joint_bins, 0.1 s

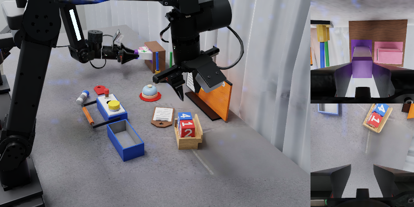R joints -13 109 106 -76 -6 74, 396 -325 256, 17 5 -98, 98 5 18, 43. L joints 15 147 69 72 34 4, 562 305 83, 94 -33 -12, 33 94 0, 32. Camera 23 -833 611, 41 74 -53, 87 -49 0

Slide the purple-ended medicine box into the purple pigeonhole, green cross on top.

128 128 128 128 128 128 136 126 130 128 134 124 125 67
